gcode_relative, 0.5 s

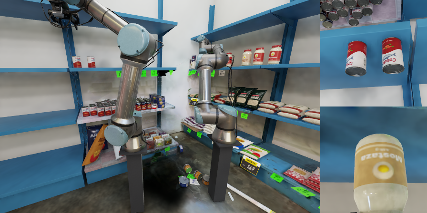R 765 -610 970, 41 -81 -42, 89 45 0, 51. L 199 656 1051, 84 14 -53, -17 99 0, 66. Camera -771 231 794, 96 -12 -26, -13 -99 -1

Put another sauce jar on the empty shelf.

T1 G91 G1 X-0.3 Y7.0 Z9.2 A-0.6 B-0.3 C0.1 S20.9
T2 G91 G1 X0.0 Y0.0 Z0.0 A0.0 B0.0 C0.0 S66.4
